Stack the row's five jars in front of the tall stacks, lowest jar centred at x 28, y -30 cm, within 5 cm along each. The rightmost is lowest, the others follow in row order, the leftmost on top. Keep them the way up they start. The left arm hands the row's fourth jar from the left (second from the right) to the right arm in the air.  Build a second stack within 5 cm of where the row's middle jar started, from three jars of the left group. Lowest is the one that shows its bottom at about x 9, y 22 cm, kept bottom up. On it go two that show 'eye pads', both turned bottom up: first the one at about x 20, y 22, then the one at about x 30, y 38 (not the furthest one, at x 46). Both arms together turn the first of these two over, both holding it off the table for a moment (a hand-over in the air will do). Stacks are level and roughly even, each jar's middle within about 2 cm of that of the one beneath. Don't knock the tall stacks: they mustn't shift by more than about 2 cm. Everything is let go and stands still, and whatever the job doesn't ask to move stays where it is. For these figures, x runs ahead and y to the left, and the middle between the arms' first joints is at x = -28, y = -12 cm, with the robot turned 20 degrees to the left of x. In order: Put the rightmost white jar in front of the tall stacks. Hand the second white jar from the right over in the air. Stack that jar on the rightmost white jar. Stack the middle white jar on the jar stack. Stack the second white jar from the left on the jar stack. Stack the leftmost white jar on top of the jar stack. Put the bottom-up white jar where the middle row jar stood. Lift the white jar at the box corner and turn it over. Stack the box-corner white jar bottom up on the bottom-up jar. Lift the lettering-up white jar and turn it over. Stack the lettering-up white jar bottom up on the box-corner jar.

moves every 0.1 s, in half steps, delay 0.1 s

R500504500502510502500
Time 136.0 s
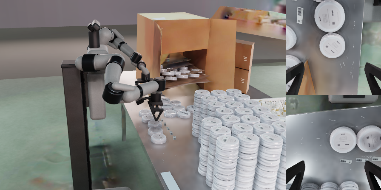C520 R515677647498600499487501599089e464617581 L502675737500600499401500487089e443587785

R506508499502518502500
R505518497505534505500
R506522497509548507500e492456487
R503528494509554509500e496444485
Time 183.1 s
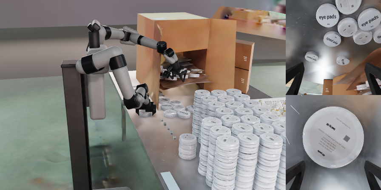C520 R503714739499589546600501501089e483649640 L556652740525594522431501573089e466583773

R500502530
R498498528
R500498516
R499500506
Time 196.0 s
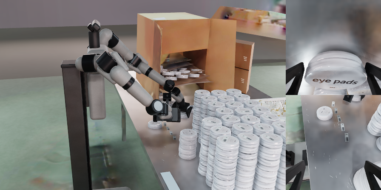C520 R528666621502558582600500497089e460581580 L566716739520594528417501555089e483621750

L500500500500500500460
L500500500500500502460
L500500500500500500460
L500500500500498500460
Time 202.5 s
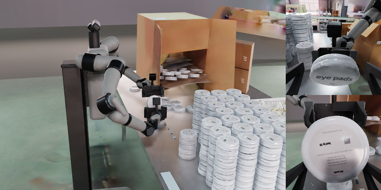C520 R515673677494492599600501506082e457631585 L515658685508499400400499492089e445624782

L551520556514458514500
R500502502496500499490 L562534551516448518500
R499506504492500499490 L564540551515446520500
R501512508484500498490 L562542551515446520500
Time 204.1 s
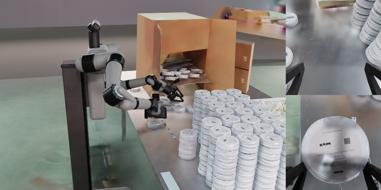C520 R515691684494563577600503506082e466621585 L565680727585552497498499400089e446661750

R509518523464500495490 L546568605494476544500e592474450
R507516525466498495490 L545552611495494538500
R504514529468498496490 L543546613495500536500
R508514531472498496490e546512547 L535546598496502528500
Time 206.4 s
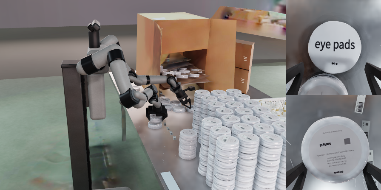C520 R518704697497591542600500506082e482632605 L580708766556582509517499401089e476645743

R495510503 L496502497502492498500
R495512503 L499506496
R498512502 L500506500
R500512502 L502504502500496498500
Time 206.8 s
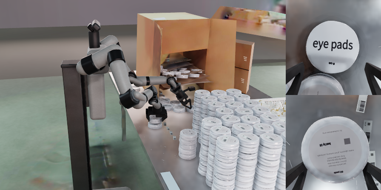C520 R518706697497591542600501506082e482633606 L580709765557582510519499402089e476646741

R500512502 L502506502
R497508504 L502502502
R497504504 L502506502
R497502504 L505506505
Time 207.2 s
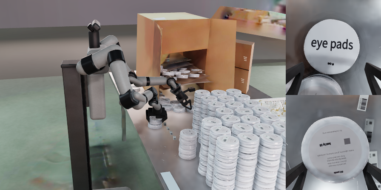C520 R518708697496591542600501506082e481634606 L580710765557582510520498402089e476645741

L505506505e508496489
L504502503e506500489
L506504497
L507508495
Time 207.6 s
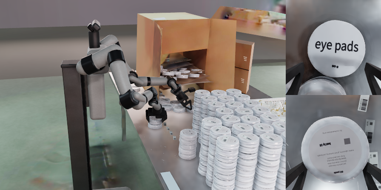C520 R518708697496591542600501507082e481634606 L581711766557582512522500402089e478644740

L506508501
L506502501
L506502499
L508504499
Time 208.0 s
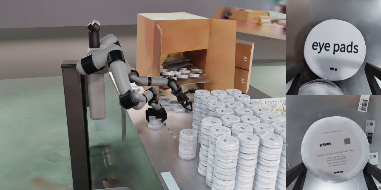C520 R518708697496591542600501507082e481634606 L582713766557582512522499402089e480642739

L506508499
L506502499
L508500499
L508504501
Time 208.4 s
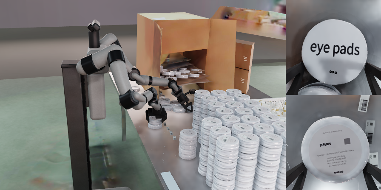C520 R518708697496591542600501507082e481634606 L582715766556582512522499402089e482639739

L506504501
L506498497
L505498497
Le496508499
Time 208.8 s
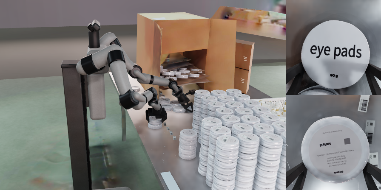C520 R518708697496591542600501507082e481634606 L583715766556582512522499402089e485635739

Le494510499
hold
hold
hold
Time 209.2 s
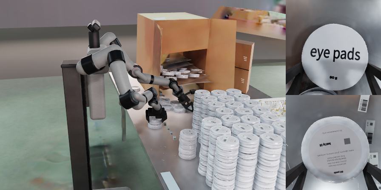C520 R518708697496591542600501507082e481634606 L584715766557581512522500402089e485635738

hold
hold
hold
hold
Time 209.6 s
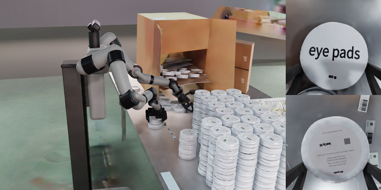C520 R518708697496591542600501507082e481634606 L584715766557581512522499402089e485635738

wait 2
R500498498500502500514 L500498502502498500460e494510499
R501496496500500500509 L498500500502498500460e494510499
R500482484498500502508 L500490498500500498460
R502466474 L500480502500500500460
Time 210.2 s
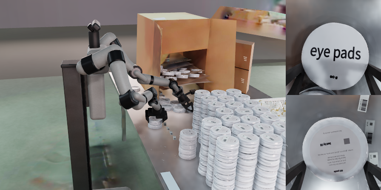C520 R518707698497591542600500507087e481633605 L584715765557581511521499402086e484637737

R506440458506498503500 L500452512502498500460
R510424443513496506500 L502428512
R520418442529490510500 L499416482506500489490
R519422448540484516500 L480428453506502483490
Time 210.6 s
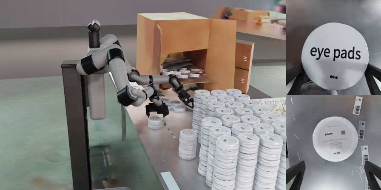C520 R519694692493586551599501511089e479626597 L584704764558581511521498402086e479644737

R517428450546482519500 L451456414505504480490
R509434451547480523500 L432474396505502478490
R513434451546482521500 L431468385504504474490
R514426456548482519500 L435456386504504472490
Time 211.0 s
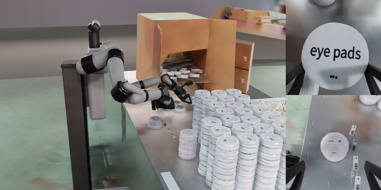C520 R524677685476561575596505527089e474618588 L576692747571569512517500401086e462660731

R516424460550480519500 L439452399499512465490e397550445
R518424460550480519500 L438456409493520461490e388542462
R519424468550480517500 L432476424485530464490
R516424474550480515500 L431484428483540463490
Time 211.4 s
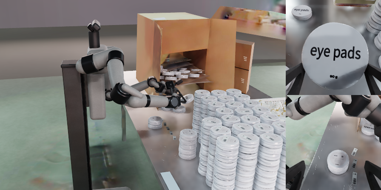C520 R527661676458529586591505542089e473621588 L565681725587549501505493400086e442669723

R513442480537486511500 L432484436483542461490
R508458487525490510500 L434482436481542461490
R503478492513494506500 L434480436481542461490
R505490497506500501500 L434476434481542459490
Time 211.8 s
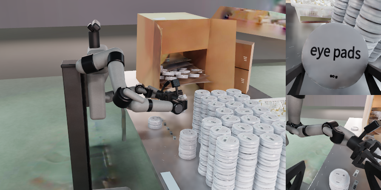C520 R529651673449506586586501551089e475626592 L553678711593521468471483406086e422671728

R500494498 L435476432481542459490
R501494496e506482497 L434480434481542461490
R501494496e508480497 L434482436481540463490e483494524
R505494495 L436478439481540461490e499496520
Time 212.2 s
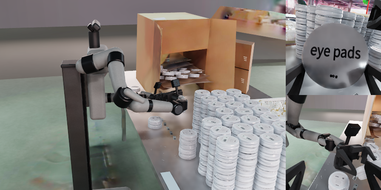C520 R529651673448503586586500552089e475626592 L540672697580488441440485422086e413670731

R507494495 L436476435483542461490
R502496498 L444470440483540461490
L460474456486528470490
L476476470489518478490
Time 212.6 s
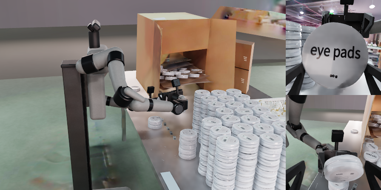C520 R530650672449504586586500551089e476625592 L527669684554463424417495444086e414670733

L490482486493508489490
Re506488501 L499486496497502495490
Re506488501 L502488502
L502488502
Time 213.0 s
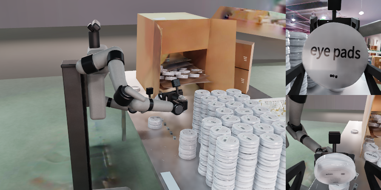C520 R529650673449503586586501551089e476624592 L525668681547458422414498449086e416670732

L502488500
L502488500
L502490500
L502492500
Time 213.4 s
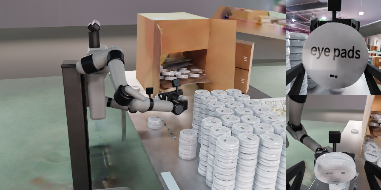C520 R530650672449504586586500551089e476623592 L525668681547457423414498449086e416670732

L502496500
L500498500
hold
hold
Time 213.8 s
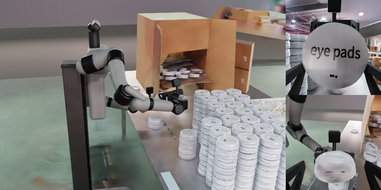C520 R530650672449504586586500551089e477623592 L525667681547457423414499449086e416670732

R497506510
R492510517
R484514530
R479520537
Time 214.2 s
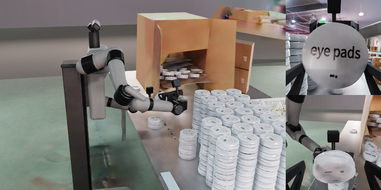C520 R530651674450504587587501550089e477623592 L525667681547457423414499449086e416670732

R477522535
R482526526
R490526515
R492524511e507506511
